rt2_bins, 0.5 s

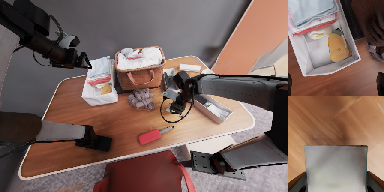R 249 -120 57, 4 24 -97, 94 -33 -5, 66. L 273 356 318, 46 0 -89, 2 -100 0, 98. Camera -47 -29 579, 56 16 -81, 17 -98 -8

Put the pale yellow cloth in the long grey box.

0 139 94 141 127 143 58 95 128 128 128 128 128 128 0
